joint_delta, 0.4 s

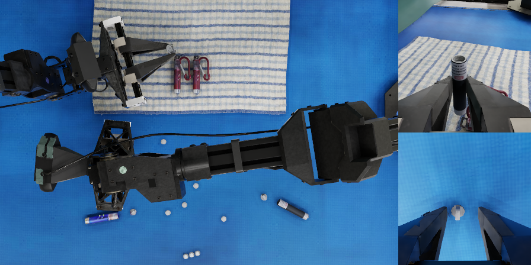R joints 8 55 -46 -3 72 15, -74 136 13, 3 16 -99, 99 -11 1, 27. L joints 15 30 52 0 -81 0, 118 31 74, 26 -97 -2, -97 -26 0, 10. Camera -20 -14 860, 0 -1 -100, -2 -100 1

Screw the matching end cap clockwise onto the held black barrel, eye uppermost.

R500496503500497497501 L500500500500500500490
